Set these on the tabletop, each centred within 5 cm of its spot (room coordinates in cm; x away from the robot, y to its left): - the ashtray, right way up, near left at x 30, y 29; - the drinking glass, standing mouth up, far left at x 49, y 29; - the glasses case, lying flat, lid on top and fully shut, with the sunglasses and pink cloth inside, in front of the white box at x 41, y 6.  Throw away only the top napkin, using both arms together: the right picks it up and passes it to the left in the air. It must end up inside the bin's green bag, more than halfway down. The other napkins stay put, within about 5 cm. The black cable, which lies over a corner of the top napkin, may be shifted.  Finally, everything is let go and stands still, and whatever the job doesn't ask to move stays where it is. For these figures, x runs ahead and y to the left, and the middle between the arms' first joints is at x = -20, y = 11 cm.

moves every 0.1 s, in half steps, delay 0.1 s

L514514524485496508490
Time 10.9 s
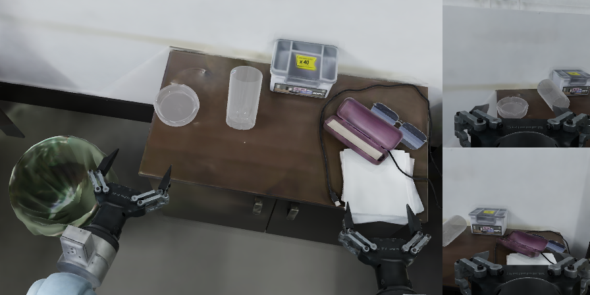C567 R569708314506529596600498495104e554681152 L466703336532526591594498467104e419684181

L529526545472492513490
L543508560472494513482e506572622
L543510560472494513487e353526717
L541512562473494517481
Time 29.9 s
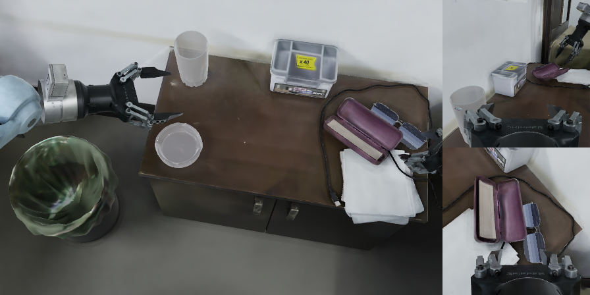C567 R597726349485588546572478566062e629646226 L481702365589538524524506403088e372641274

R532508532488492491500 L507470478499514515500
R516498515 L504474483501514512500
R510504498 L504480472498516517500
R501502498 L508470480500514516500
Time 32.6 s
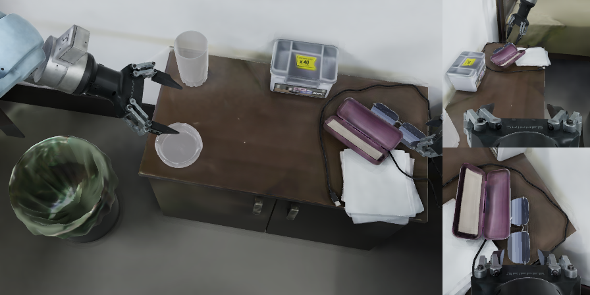C567 R602728355488591539567479571057e627640239 L484692350579562497495501400088e374633279

R495522505
R497518505
R497518503
R497518503e497494513
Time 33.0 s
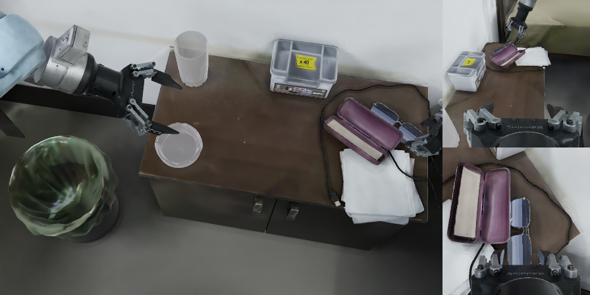C567 R601732357488591539567479571057e626642241 L484692350579562497495501400088e374633279

R497518505e497492515
R499512506
R499504504500500498494
R498502500498500500494
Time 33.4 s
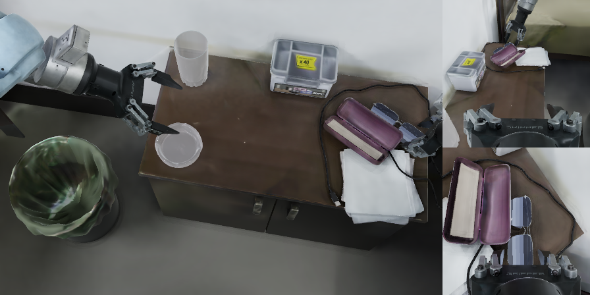C567 R601735358488592538567479571056e625641243 L484692350579562497495501400088e374633279

R498502499498498500488
R498502500500498500488
R498502500500500500488
R498500500500500500488
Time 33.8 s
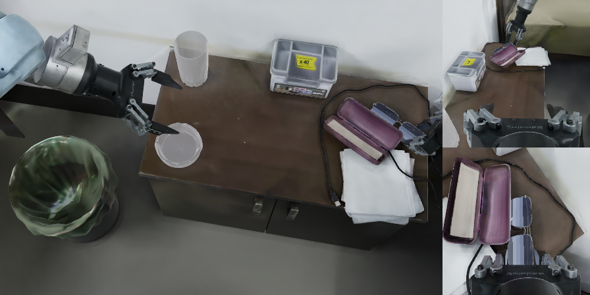C567 R601735358488592538567479572043e625641243 L484692350579562497495501400088e374633279

R498502499500500500488
R498502499500500500494
R498502499500500500494
R498500499500500500494
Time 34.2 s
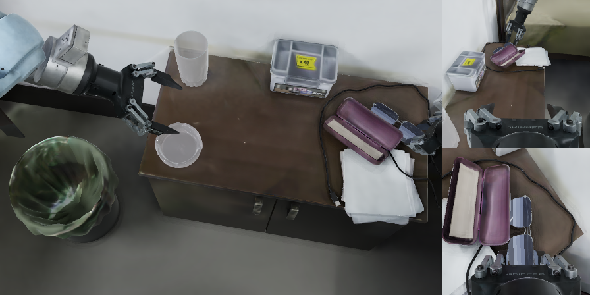C567 R601735358488592538567479572042e625641243 L484692350579562497495501400088e374633279

R500500498500500500504
hold
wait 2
R508490508
R516478517
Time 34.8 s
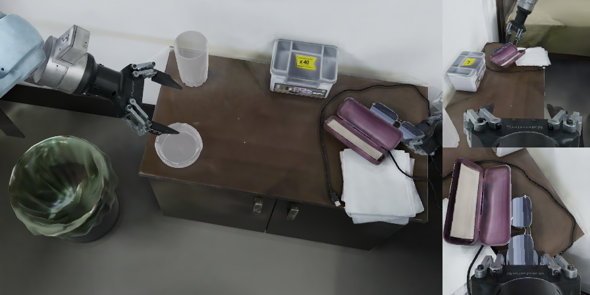C567 R600735358488592538567479572042e625641244 L484692350579562497495501400088e374633279

R514442517493500504500
R507412511486502509500
R492418510481504515500
R475446500477504516500
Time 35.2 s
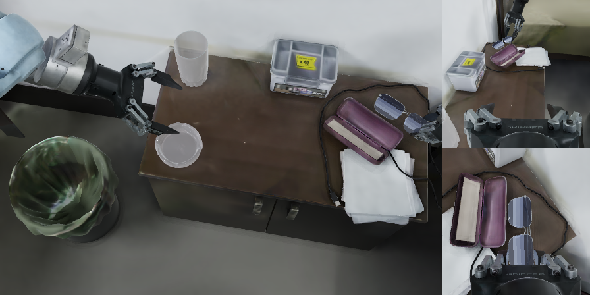C567 R600721359481594528568492573042e624635249 L484692350579562497495501400088e374633279

R457482490473504517500
R448498487473504518500
R452506487475504518500
R465506490480502513500
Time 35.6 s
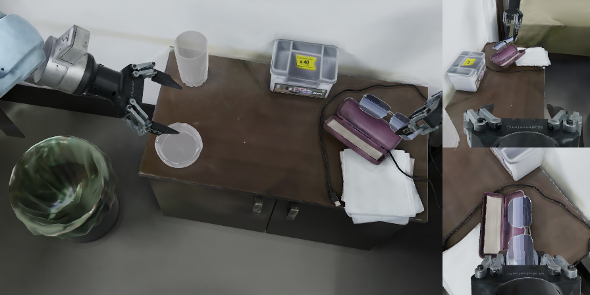C567 R590720355469595511569514571042e620632258 L484692350579562497495501400088e374633279

R474502494486502509500
R485500497491502506500e488478521
R489498498493502504500e488476521
R489498498492502502500
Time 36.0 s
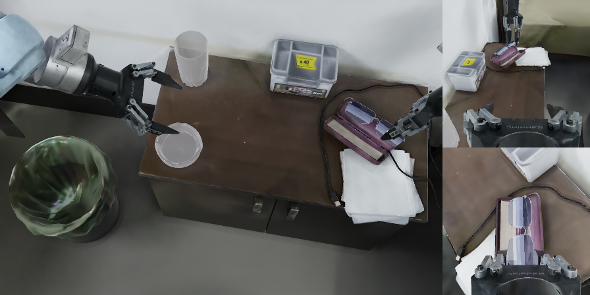C567 R584721353463593502568526569042e616630264 L484692350579562497495501400088e374633279

R485500497493502504500
R487500499493502506500
R490500500495502505500e488484519
R488500501495500503500e486478520
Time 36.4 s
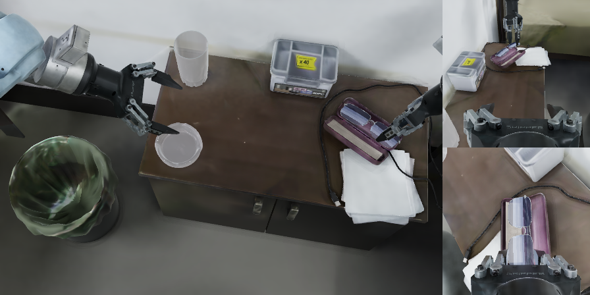C567 R580722352459591497568532566042e614628267 L484692350579562497495501400088e374633279

R494498499494500501500
R492496502
hold
Re496488507
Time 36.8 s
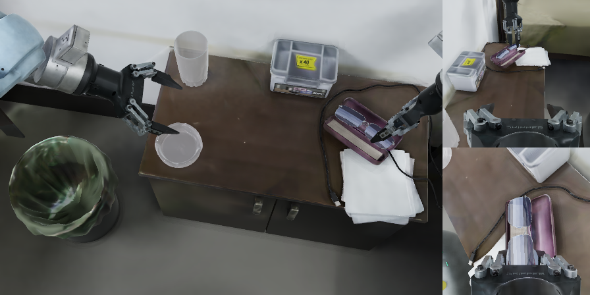C567 R579722351458590494567535565042e612626270 L484692350579562497495501400088e374633279

Re496488507
R503496503
R499496502
hold
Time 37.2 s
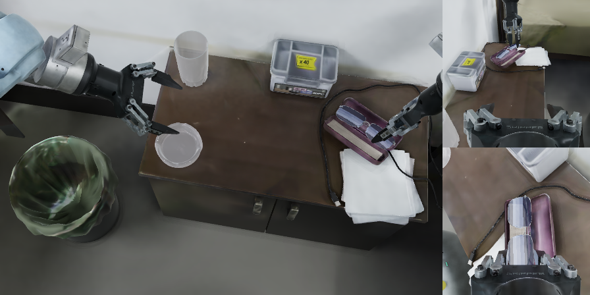C567 R579722351458591494567535565042e612625270 L484692350579562497495501400088e374633279

hold
hold
hold
hold
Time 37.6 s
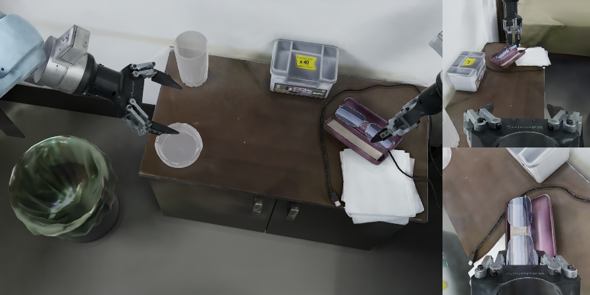C567 R579722351458590495567535565042e612625270 L484692350579562497495501400088e374633279

R495510497
R492518494501498498500
R491520490503496497500
R493516489
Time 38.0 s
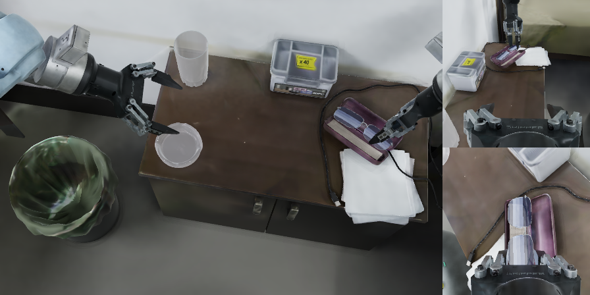C567 R578724351459591495567533566042e612625270 L484692350579562497495501400088e374633279

R494512491502500500500e503484497
R494514493e500480502
R502514491
R498514492
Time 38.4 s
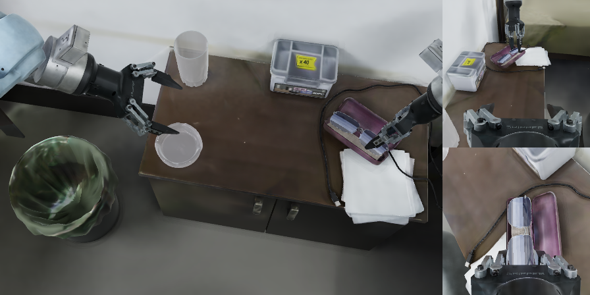C567 R577727350459591497567532567042e613624269 L484692350579562497495501400088e374633279

R497508495
R499506494500500500514
R501502498500500500507e499488504
Re497488505
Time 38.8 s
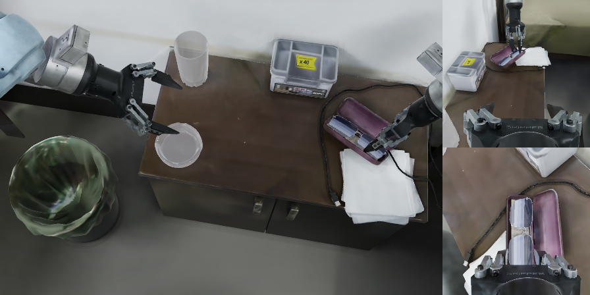C567 R576728349459591497567532567047e613624269 L484692350579562497495501400088e374633279

hold
hold
hold
hold
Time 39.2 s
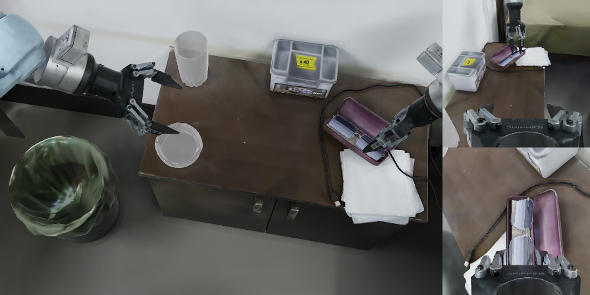C567 R576728349460591497567532567049e613623269 L484692350579562497495501400088e374633279

hold
hold
hold
hold
